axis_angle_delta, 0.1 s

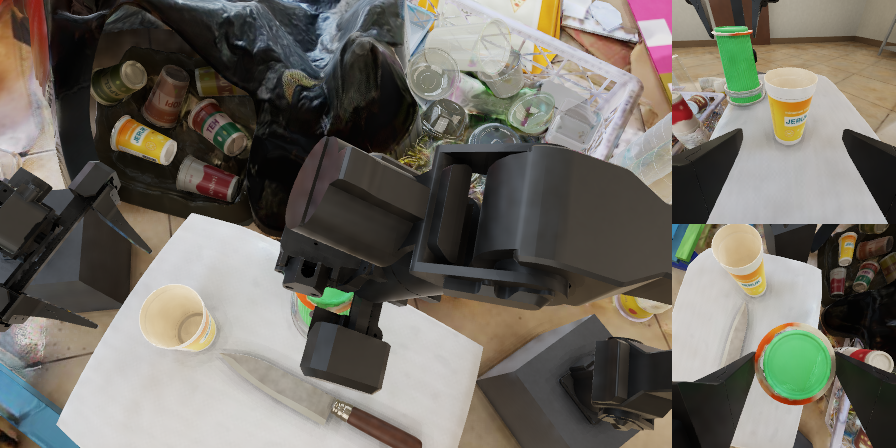R -3 -43 406, 0 45 -89, 100 0 0, 66. L -52 174 350, -23 -92 -31, -97 24 0, 86. Camera -119 -71 860, 35 8 -93, 26 -97 2

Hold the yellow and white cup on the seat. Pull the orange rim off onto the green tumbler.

right position: 0.0 0.0 -0.4; rotation: -0.59 0.26 0.76 0.1; gripper: 6.4
left rotation: 0.98 -0.22 0.01 0.1; gripper: 8.6
